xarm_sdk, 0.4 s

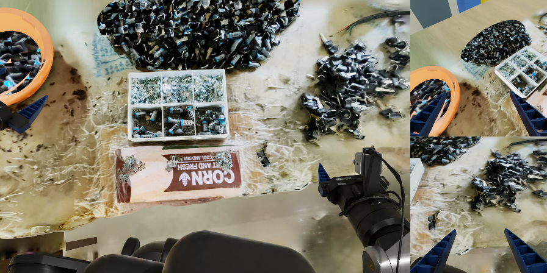R 331 -258 101, 64 21 -74, 29 -96 -2, 77. L 336 422 240, 74 -28 -61, -36 -93 -1, 101. Camera 162 16 942, 21 4 -98, 20 -98 0
right.set_servo_cartesian([330.9, -258.0, 100.9, -178.5, -42.5, 16.1])
right.set_gripper_position(649)
left.set_servo_cartesian([336.2, 422.2, 240.2, -179.0, -52.6, -21.8])
left.set_gripper_position(850)

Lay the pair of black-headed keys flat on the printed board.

right.set_servo_cartesian([330.8, -237.2, 95.2, -179.5, -39.6, 18.1])
right.set_gripper_position(534)
